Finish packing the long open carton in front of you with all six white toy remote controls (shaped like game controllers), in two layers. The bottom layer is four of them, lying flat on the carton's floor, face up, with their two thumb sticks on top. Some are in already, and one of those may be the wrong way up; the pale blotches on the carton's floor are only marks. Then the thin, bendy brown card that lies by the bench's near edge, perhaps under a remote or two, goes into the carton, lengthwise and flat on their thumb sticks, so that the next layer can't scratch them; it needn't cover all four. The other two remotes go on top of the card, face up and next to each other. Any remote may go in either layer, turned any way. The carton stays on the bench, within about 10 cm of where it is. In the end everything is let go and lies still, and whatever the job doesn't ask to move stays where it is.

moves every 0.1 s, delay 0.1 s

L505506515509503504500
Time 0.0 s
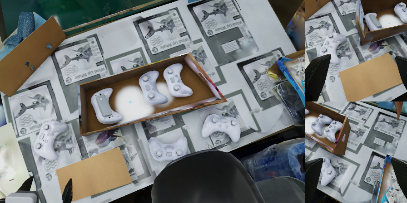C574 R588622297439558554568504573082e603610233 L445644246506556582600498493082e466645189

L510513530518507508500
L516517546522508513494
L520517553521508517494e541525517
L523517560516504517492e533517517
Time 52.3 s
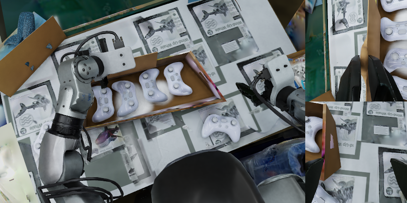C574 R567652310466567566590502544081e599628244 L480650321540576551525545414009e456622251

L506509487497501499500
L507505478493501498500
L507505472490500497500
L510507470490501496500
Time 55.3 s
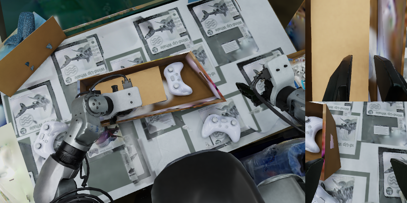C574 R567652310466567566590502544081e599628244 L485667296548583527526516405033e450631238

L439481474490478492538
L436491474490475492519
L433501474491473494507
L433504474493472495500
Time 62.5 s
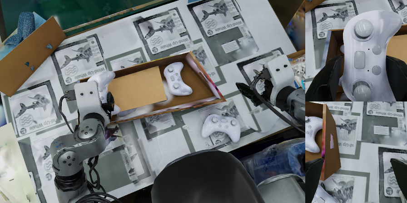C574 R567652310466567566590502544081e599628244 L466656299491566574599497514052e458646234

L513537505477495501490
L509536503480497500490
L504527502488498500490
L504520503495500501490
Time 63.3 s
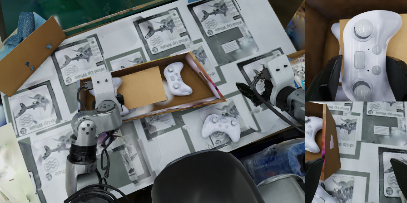C574 R567652310466567566590502544081e599628244 L469673301485584552598504521052e461644241

L506501503
L507500502
L507500502
L507499502
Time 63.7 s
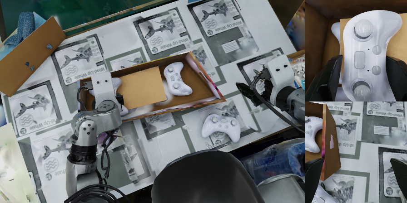C574 R567652310466567566590502544081e599628244 L469674302485584552598504522052e461644241

L505499502
L503499501
L502499501
hold
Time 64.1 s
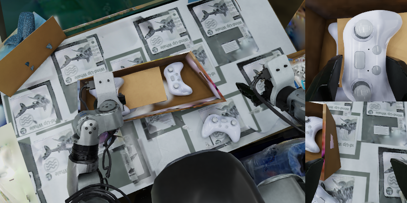C574 R567652310466567566590502544081e599628244 L470674302486584553598504520052e462644242

hold
hold
hold
R498511492494490498500 L500500500500500500514
R497521483489481496500 L500500500500500500513
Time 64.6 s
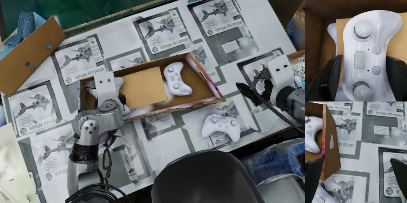C574 R566652309465567565589503546081e600627244 L470674302486584553598504520052e462645241

R498530476485473494494 L501480492508501500511
R496532473484469495494 L502460483515502500500
R496535468484462494495 L491457474521500500506
R497537463484457495500 L480464471522498501506
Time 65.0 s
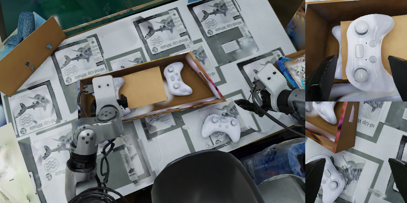C574 R565662300452579538570509571075e602620244 L470667299486578561598503519065e460646236

R498537463487458495500 L464475467519494502511
R499535464488462496500 L456478467517493503509
R500523476493476498500 L449481462512492503509
R502513487496489498500 L446481459508492504505
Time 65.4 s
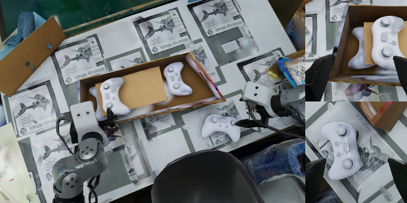C574 R564673289447584501532519593075e601616248 L459660286482564574597499524077e456648218

R502504496498497499500 L449481458504493503500
L451480459501493503500e493475454
L458483461499494502500e494472460
L462483465498495501500
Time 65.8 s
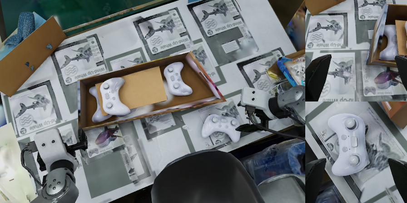C574 R564675287447585496526521594075e601617249 L443655271475562574595501531081e454643202

L475488479500496500500
L485494489
L494499495
L496502496
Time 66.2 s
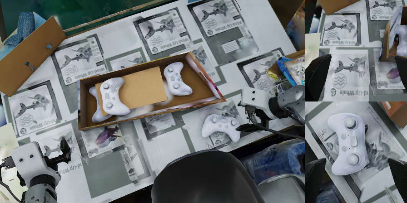C574 R564675287448585496526521594075e601616249 L436651265473561574594501534081e454638196

L496502496
L496503496
L497502497
L499501498
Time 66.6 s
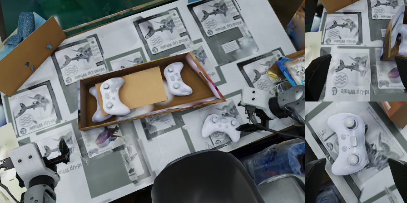C574 R564675287448585496526521594075e601616249 L435652264472562573594501535081e454638195

hold
hold
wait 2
R495508497500498501500
R491516495499495502500
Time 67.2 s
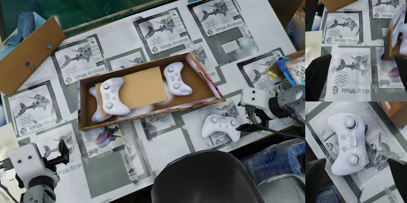C574 R564675287448585495526521594075e601617249 L435652264472562573594502535081e454638195

R488522493499494502500
R489525490497493501500
R488525490498494500500
R488525491498496500500
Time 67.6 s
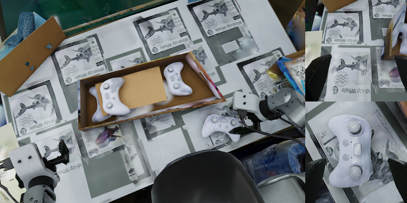C574 R559681286446584491518522596075e599622251 L435652264472562573594502535081e454638195

R488523492
R489522494
R493514496
R497507497
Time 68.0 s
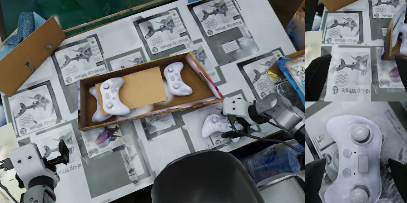C574 R555689284446583489515523596075e597628252 L435652264472562573594502535081e454638195

R499503498499500500460
R499501498499500500460
R499501498499500500460
R498501498500500501460
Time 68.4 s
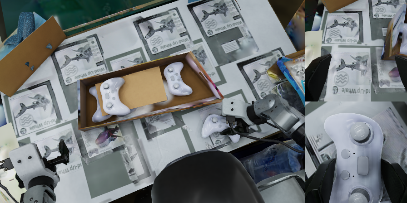C574 R555690284446584489516523596052e597628252 L435652264472562573594502535081e454638195

R498501498500500501460
R498500498500500501460
R498491498
R499481498
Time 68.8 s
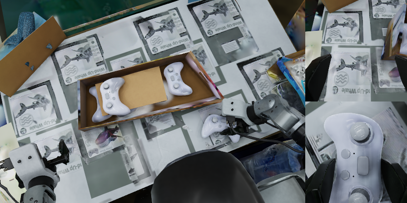C574 R555690284447584489516523596052e597628252 L435652264472562573594502535081e454638195

R499475500
R498474502
R497483501
R498491501
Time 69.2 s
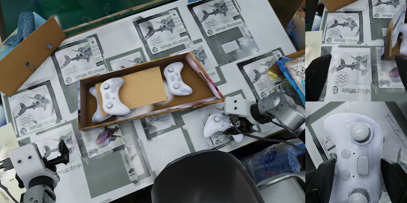C574 R556683283447584489515523596052e599624252 L435652264472562573594502535081e454638195

R498496501
R500498501
R500498501
hold
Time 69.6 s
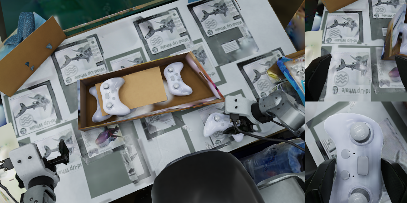C574 R555681283446584489516523596052e599623252 L435652264472562573594502535081e454638195

hold
hold
hold
R490475496499500502490
R480451492498500505490
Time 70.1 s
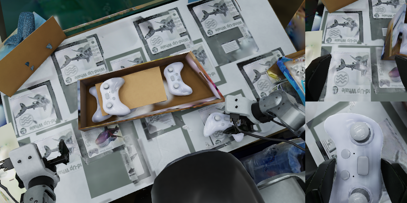C574 R555680283446583489516523596052e599622252 L435652264472562573594502535081e454638195

R466442499502506509490
R457447508506514512490
R455464516508520514490
R458477517508522514490
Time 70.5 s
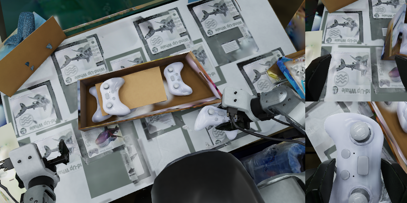C574 R544663285437577498523521595052e599619253 L435652264472562573594502535081e454638195

R464490517506523512490
R469494516505521510490
R472497516504520508490
R472499514503519507490
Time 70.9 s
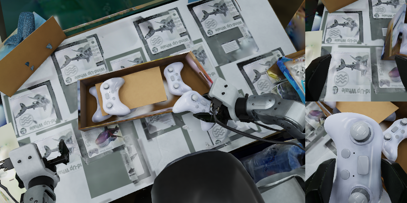C574 R530658292428565524545517588052e595630255 L435652264472562573594502535081e454638195

R471499512501518506490
R472499511501517505490
R472500510499517505490
R471501509497517504490
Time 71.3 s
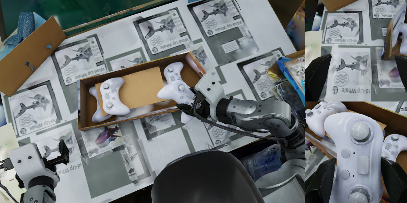C574 R520656297431558543563519576052e585640259 L435652264472562573594502535081e454638195

R469499510495518503490
R468499510493518501490
R467501509489519498490
R466503508486520496490
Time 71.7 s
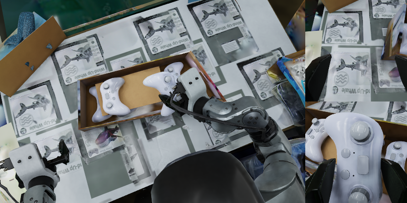C574 R510655302440558555578525558052e572646264 L435652264472562573594502535081e454638195

R467512508482520490490
R470521508479519485490
R480531506481513484490
R490536505485508485490
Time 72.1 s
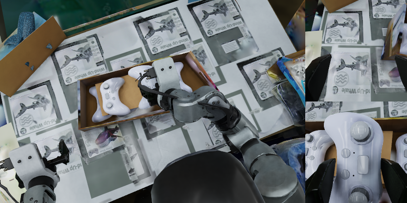C574 R499658306460574554591526532052e554645271 L435652264472562573594502535081e454638195

R496532504491503489490
R494523504495500493490
R494516503499499496490e489501496
R492512502e490503495
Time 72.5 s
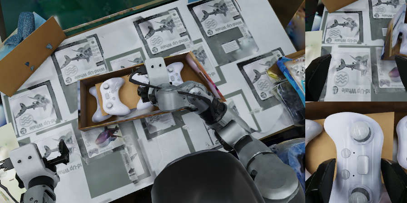C574 R499670308474586544596518522052e549643272 L435652264472562573594502535081e454638195

R491509502502497500490
R495509504503498499490
R494505500502498500490
R494501499502498500490
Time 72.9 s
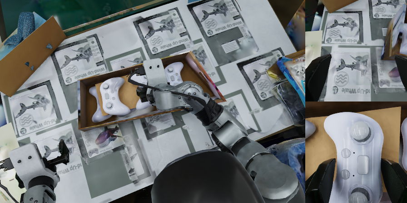C574 R498674309474586544596518522052e548644271 L435652264472562573594502535081e454638195

R495499498502498499490
R495499497502497499490
R495499497502497499490
R495499497502497499490
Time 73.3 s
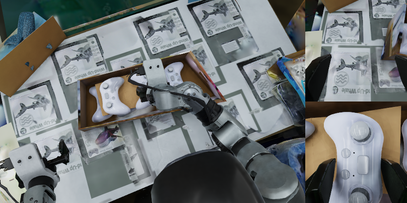C574 R498675310473585545596518522052e548644271 L435652264472562573594502535081e454638195

R496499497
R496498498
R497498499
R498499499
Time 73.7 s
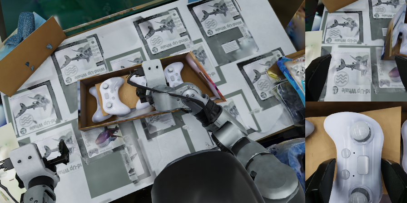C574 R498675310474585546596516524052e548644271 L435652264472562573594502535081e454638195

R498499499
R498499499
R498499499
R498499500
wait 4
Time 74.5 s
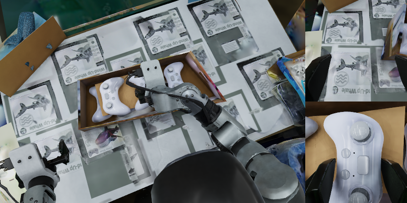C574 R497675309473585546595517525052e548644271 L435652264472562573594502535081e454638195

hold
R501499501500501500514
R501499501500501500513
R501500501500501500510
hold
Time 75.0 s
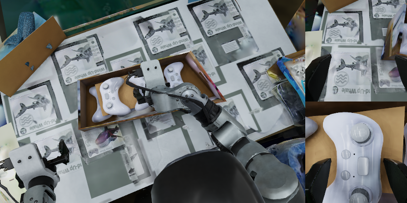C574 R497675309474585546595516525063e548644271 L435652264472562573594502535081e454638195

hold
hold
R504479493503499504500
R508459485507498507500
R523456487513496511505
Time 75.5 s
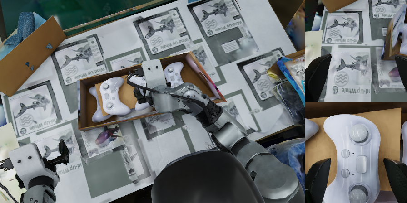C574 R498671308472584547595518525063e549644270 L435652264472562573594502535081e454638195

R539467495517496511505
R558479503519496507511
R563481505520495506508
R569484506517496501510
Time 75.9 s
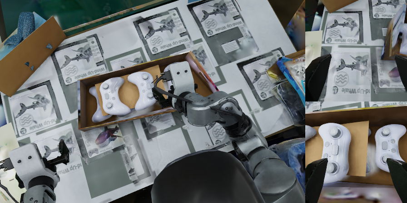C574 R514662307463571560592522531073e564648264 L435652264472562573594502535081e454638195

R571484507515497498506
R573484507511499493500
R573485506507500491500
R568485504504501490500
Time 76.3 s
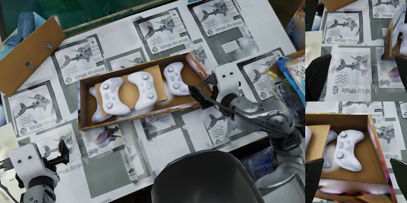C574 R539657309463562569592514537080e585644254 L435652264472562573594502535081e454638195

R565486503501502489500
R558488502499503489500
R555490502497504490500e524466485
R536495501498504494500e517475488
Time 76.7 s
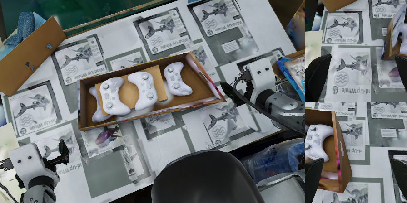C574 R559653310471566570593502537080e595635249 L435652264472562573594502535081e454638195

R519497501499503497500
R506497503
R507500501
R507500500
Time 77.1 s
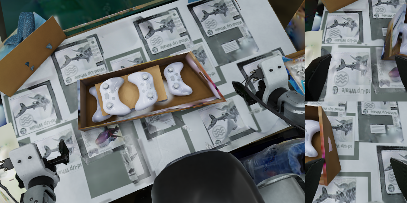C574 R565652310474567569594500535080e598630247 L435652264472562573594502535081e454638195

R507500500
R505501500
R503501500
hold
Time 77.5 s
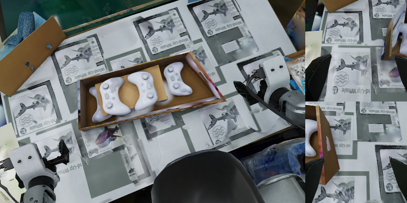C574 R566652310475568570594499534080e598629246 L435652264472562573594502535081e454638195

hold
hold
hold
hold
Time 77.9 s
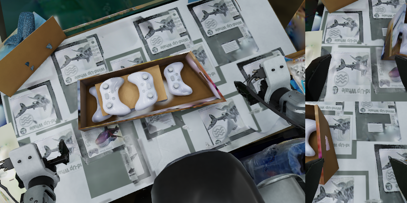C574 R566652310476568569594499534080e598629246 L435652264472562573594502535081e454638195

hold
hold
hold
hold
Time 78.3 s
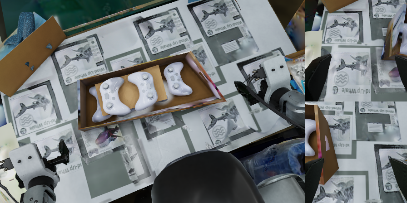C574 R566652310476568569594499534080e598629246 L435652264472562573594502535081e454638195

hold
hold
hold
hold
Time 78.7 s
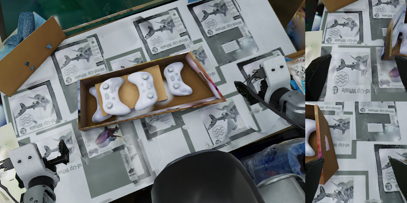C574 R566652310476568570594499534080e598629246 L435652264472562573594502535081e454638195

hold
hold
hold
hold
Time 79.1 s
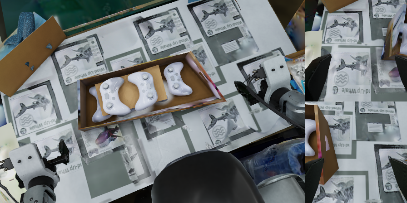C574 R566652310476568570594499534080e598629246 L435652264472562573594502535081e454638195

done
